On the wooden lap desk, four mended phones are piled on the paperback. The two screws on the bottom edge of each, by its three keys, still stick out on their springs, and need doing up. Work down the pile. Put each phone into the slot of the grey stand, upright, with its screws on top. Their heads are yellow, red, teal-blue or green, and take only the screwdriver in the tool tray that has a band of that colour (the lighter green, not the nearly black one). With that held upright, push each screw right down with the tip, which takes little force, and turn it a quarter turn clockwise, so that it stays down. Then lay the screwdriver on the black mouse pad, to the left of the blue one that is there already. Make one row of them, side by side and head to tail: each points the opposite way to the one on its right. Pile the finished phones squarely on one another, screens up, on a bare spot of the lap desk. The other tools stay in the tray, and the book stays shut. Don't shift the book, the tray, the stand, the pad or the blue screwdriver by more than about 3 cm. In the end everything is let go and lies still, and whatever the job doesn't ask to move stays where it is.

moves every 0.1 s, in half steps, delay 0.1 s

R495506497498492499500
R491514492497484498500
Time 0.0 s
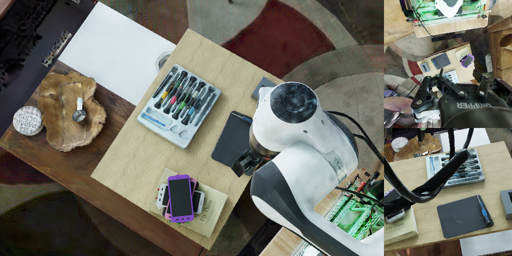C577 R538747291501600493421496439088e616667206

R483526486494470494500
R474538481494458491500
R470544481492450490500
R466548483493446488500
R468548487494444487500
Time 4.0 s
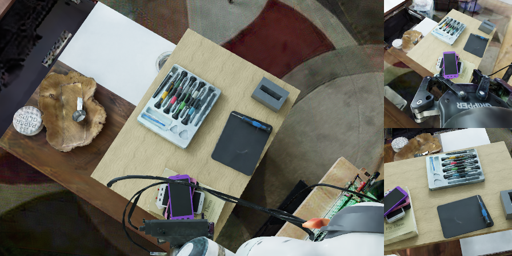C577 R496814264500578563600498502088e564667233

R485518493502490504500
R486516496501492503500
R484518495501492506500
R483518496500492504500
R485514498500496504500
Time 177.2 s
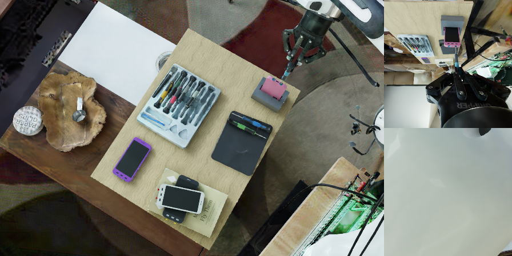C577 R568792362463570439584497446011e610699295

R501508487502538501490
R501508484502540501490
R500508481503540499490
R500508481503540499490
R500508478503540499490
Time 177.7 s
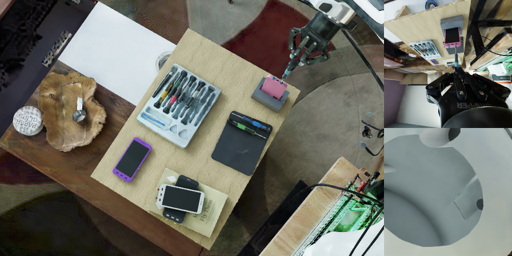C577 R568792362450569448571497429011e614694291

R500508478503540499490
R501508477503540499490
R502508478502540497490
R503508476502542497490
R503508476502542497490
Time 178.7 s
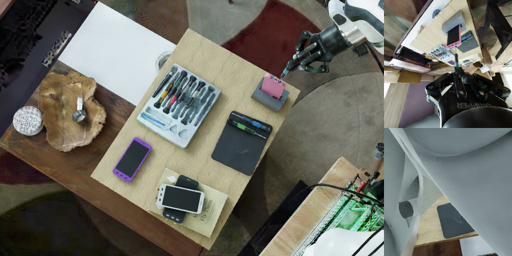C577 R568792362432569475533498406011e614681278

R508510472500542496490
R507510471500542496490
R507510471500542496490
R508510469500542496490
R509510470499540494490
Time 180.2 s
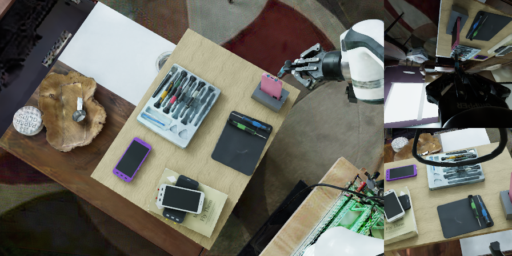C577 R566791362430568523467498406011e601668260

R520512465497540493490
R520512465496538491490
R520510468496532491490
R522510469496526491490
R522504469498520492490
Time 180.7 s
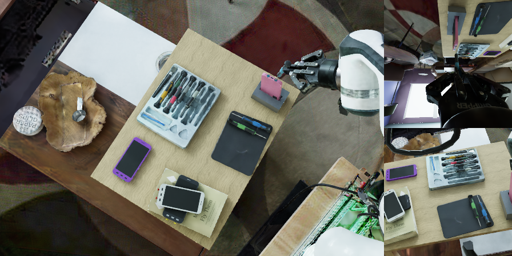C577 R565791361436568536449497414011e596666255

R523500472497514493490
R524496473497510493490
R524494473497510493490
R522494474497508493490
R521494471497508493490
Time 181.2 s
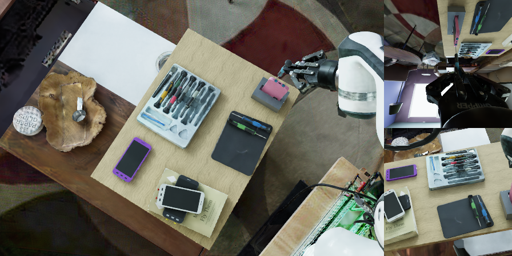C577 R565789361438568539445498416011e594665253

R519498470497506493490
R519502470497506493490
R518504471496506495490
R518506471496506495490
R518508471496506495490
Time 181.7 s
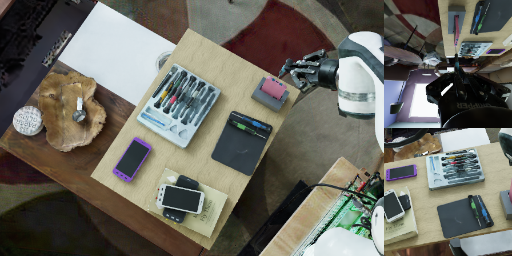C577 R566788361439568539445498417011e593664251

R518508471496504495490
R518506476498504496490
R515502484
R513500491
R508498498
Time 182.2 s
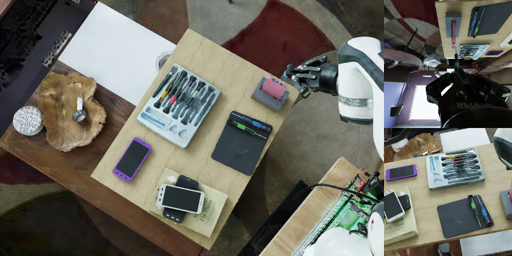C577 R567789358440570539444498418011e591664249

R505500503
R501500506
R498500506
R497500505
R497502505
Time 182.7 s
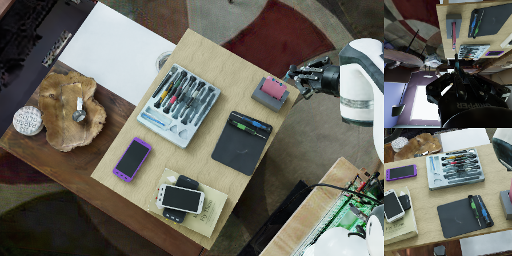C577 R568789357441571540442498418011e590663248

R497502505
R497502505
R497502505
R497502505
R497502505
R497500505
R498500503
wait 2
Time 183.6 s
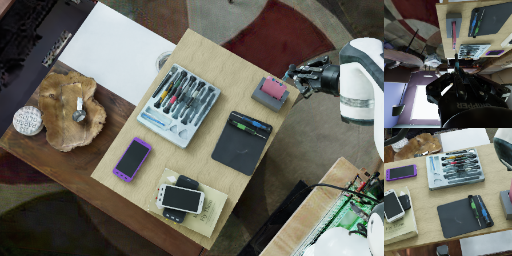C577 R568789358441570540443498418011e591664248

hold
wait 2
R497488501497496493490
R495478504495490490490
R490476505487478480490
R484478506482472472490
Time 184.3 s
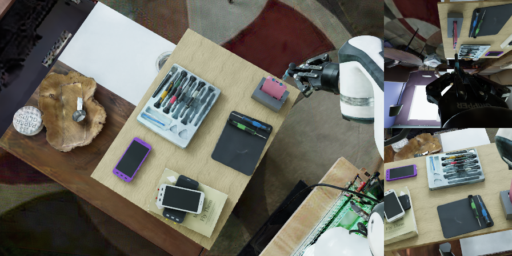C577 R568788359441572537446499416011e591664249

R480482506480466468490
R477490507481464467490
R478498505481462467490
R479504508481462467490
R479508508484462466490
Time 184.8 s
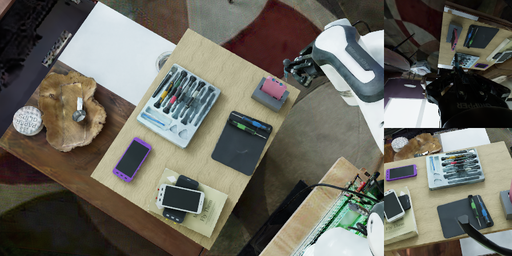C577 R565785360452586517467500406011e591664250

R480510509487460465490
R480510509490460467490
R480510509493460467490
R481508507494460468490
R480508506495458466490
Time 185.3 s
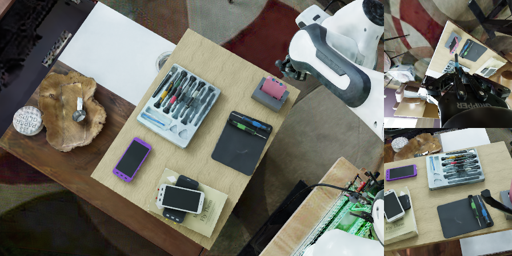C577 R562787361469595502494500400011e594666257

R481510504498458466490
R482510505500458467490
R483510504502458468490
R486510503504456467490
R487510501508456469490
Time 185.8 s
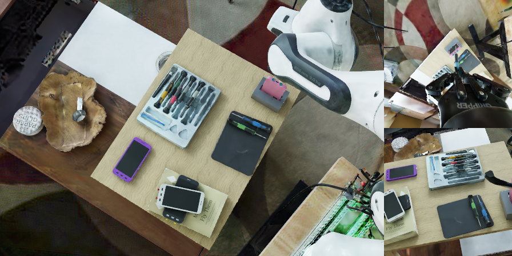C577 R559790361488599496524499403011e594668261

R487512501509454470490
R488512500511452471490
R488512500513450473490
R487514499516450475490
R488516497517450477490
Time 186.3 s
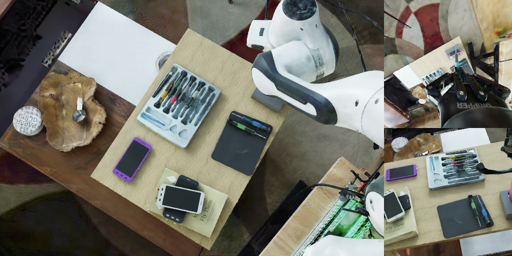C577 R556792360505600500552498414011e592669263

R485518493519448481490
R487518491521446482490
R486518489522446483490
R488514485523446486490
R487512482523444486490
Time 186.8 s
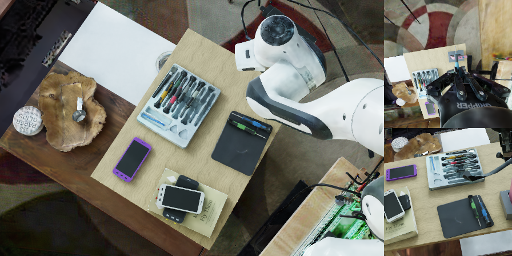C577 R554798360513598512576498435011e591669263

R488510478522444488490
R487510475523444491490
R488510474521444492490
R489510472521444492490
R491512470520444494490
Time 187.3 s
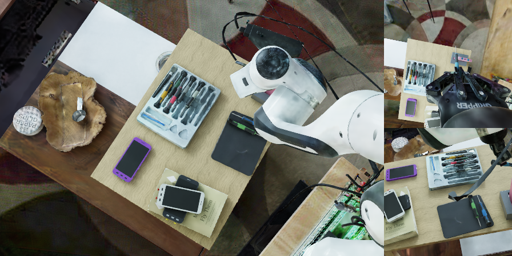C577 R551802357511596526594499465011e590668261

R488514466517442496490
R486516463515442498490
R485516460514442500490
R484518459511442502490
R481522455508442503490
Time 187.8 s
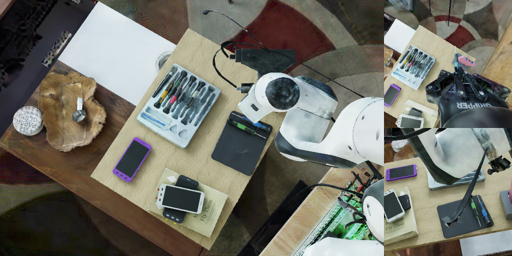C577 R550807353502593537600498500011e592668261

R478526453507442504490
R476532452504442505490
R474536448500442507490
R471538446496444507490
R469538449496444507490e506522542
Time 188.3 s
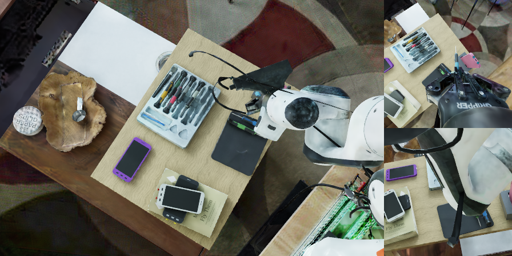C577 R550812346488592538593497536011e595670265

R469538449495442504490e505524544
R471540448493440503490
R472544444492440502490
R472546439490440501490
R474550436489440498490
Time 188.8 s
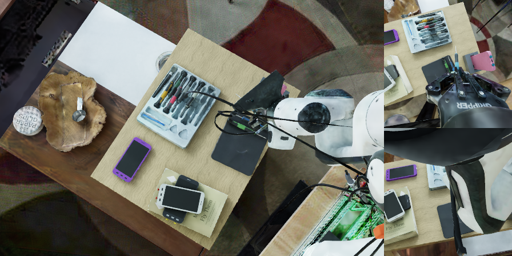C577 R548820338478593530575497566011e595674272

R475554434489440495490
R477558440488446492490
R475564446487452491490e423548550
R476562459489468495490
R482558469489480498490
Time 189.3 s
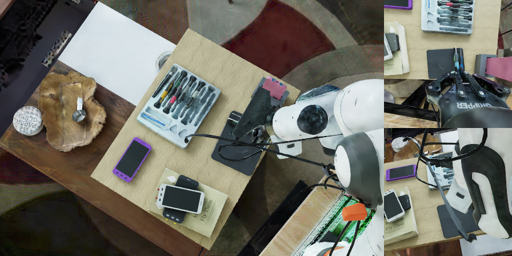C577 R547830328476596517549497587011e586679279

R489548476492488502490
R494538484494492501490
R496528488496494502490
R494520491
R495522490
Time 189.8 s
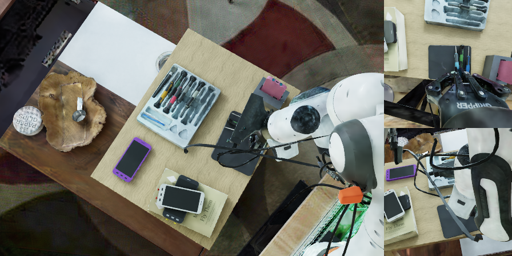C577 R546839326476596512544499590011e587686286

R499526487e564520522
R504536483e578530526
R508542477
R510536473
R507534474
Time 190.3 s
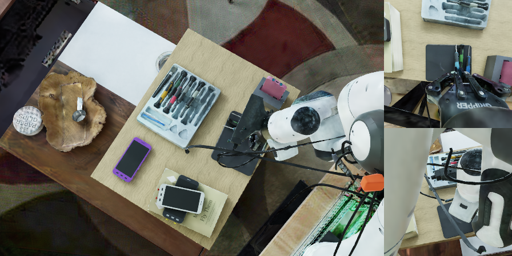C577 R547843327475596513544499590011e597689290

R503530476
R501530479
R501530479
R499524480
R497522482
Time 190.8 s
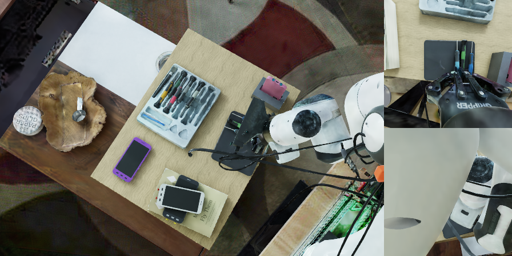C577 R549847326476596512543499590011e603693292

R496522483
R494518484
R494514484
R494510484
R494508484
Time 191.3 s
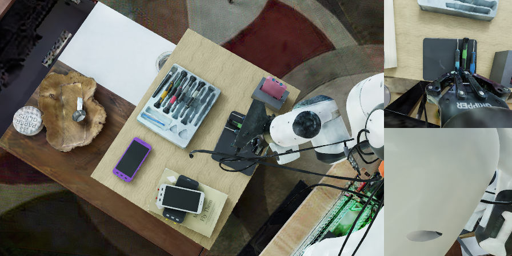C577 R549850325475596512542500591011e606695294

R494508484
R494508484
R493508486
R496506488
R497504493
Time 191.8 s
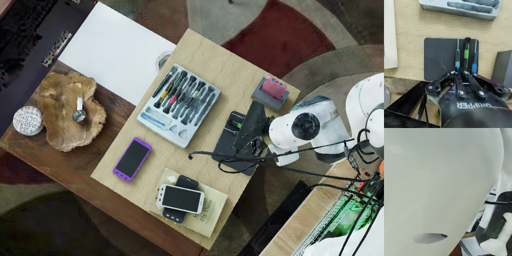C577 R549850324475596512542500591011e606696294

R499502494
R499502497
hold
hold
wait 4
R499502497500500500514
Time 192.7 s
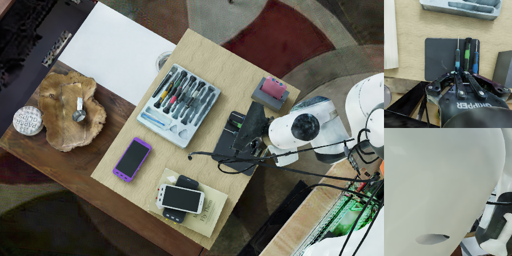C577 R548851324475596512543500590011e606696294

R499502497500500500509
R499502497500500500509
R499496502
R501488510
R501486513
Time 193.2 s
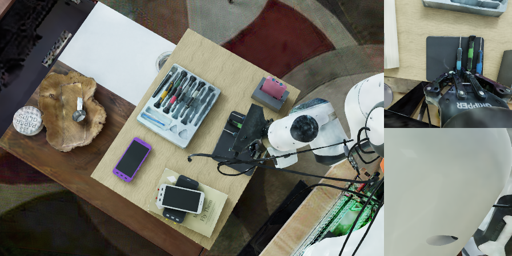C577 R548853322475596510543502590020e607698295

R501486513
R502486511
R502488508
R503488507
R502476504
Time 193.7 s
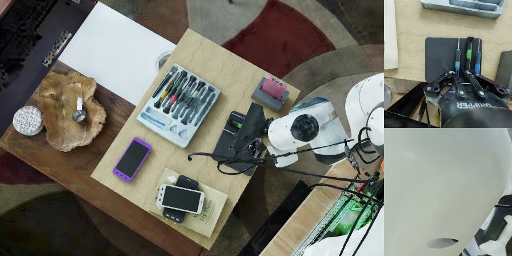C577 R548852323475596511543501590020e607697294

R502464501
R501438503500508500500
R499414502499516502500
R499406513499532502500
R499404523502542501500
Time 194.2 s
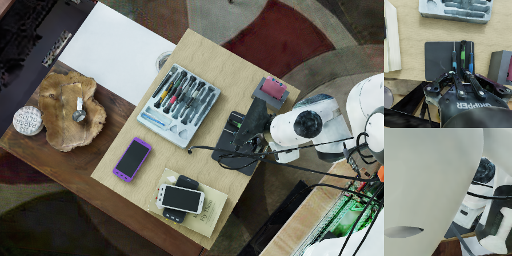C577 R548845326475596513547500588020e604691291

R502414530502550501500
R503426528501554503500
R505438529499556502500
R505446529499558502500e466452442
R508452529497558501500e475458446
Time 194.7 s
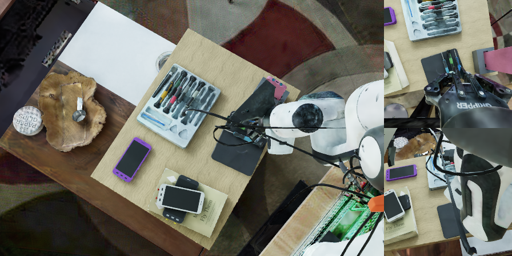C577 R548831334479595522573500569020e596680280

R514458530498556496500
R516462531496554495500
R516464531496554495500
R519466533496554495500
R521466535495554497500
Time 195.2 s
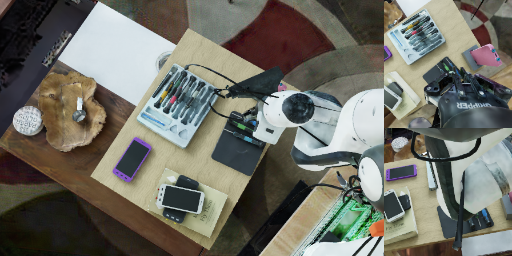C577 R548823342488595527593501538020e593674273

R520468536493556496500
R518468538492558497500
R515468543491558499500
R514470545491558499500
R515472547488558500500
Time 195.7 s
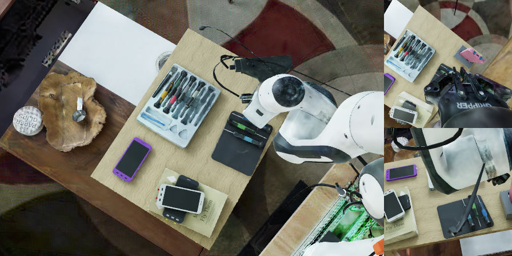C577 R551817350499596527600501504020e592672269

R512474548486558500500
R512474548483556504500
R509476549482556505500
R509478549479554510500
R508484548476554511500
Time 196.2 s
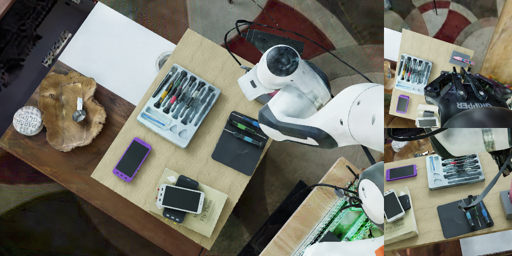C577 R554810358507598519595499469020e591671268

R508488548473552516500
R506492549471550519500
R505494548467548526500
R505496548464544530500
R506498546461536535500
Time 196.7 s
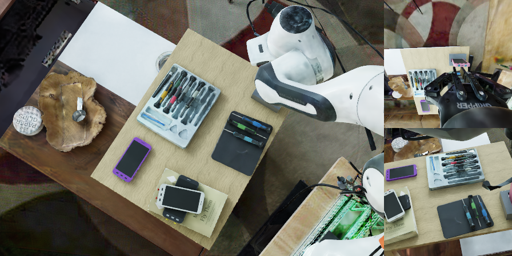C577 R559805366503600504580500440020e595674272

R505500544460530541500
R507504538458518544500
R506508535457510549500
R503514528458502551500
R501516524457494553500
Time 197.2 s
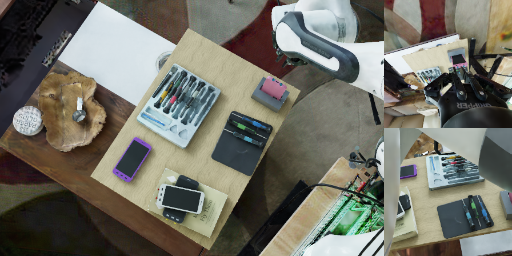C577 R566803371484597482568497426020e603682281

R498522518458486554500
R496526514458482554500
R494534510459478552500
R493542507460474551500
R488548507466476545500
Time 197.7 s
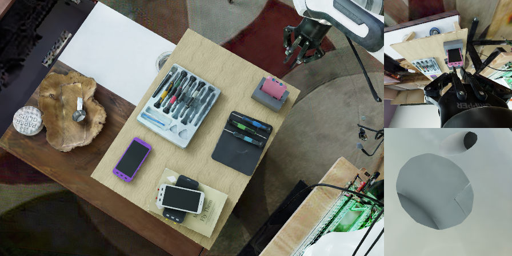C577 R571806370466583456574495433020e613698293

R485552509474480538500
R482550510479482529500
R483542508485484524500e470608547
R485534509489486517500
R487530509494488513500
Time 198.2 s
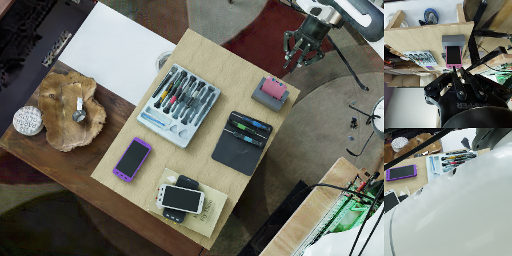C577 R572813369459569440580497441020e615717302

R486526507497490512500
R488526504498492511500
R490526501498492511500
R491524499496492510500
R491520499496492510500
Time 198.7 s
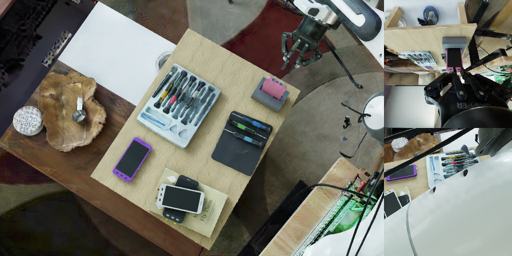C577 R571816370459567438582497443020e613723305

R490516501499492509500
R492514502500494507500
R493512500500494507500
R493512500500494507500
R491510499498494506500
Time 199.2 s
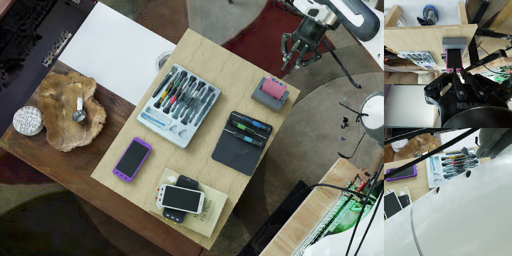C577 R571817370459566437583498444020e612724305

R490506501498498506500
R492502502
R494498501
R499496502
R500494500
